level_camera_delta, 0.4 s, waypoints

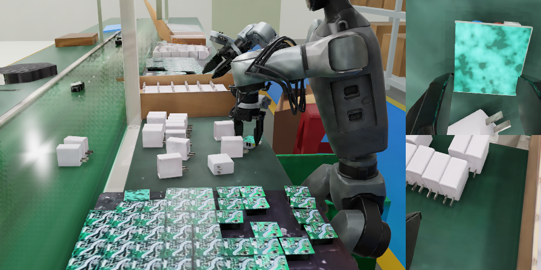R 21 250 1253, -74 61 -26, -30 4 95, 82. L 117 379 1033, 4 100 5, 85 -1 -53, 41. Camera 404, 0 33 94, 100 0 0

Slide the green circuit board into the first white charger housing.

R526514467501483502499 L499483500500502500517
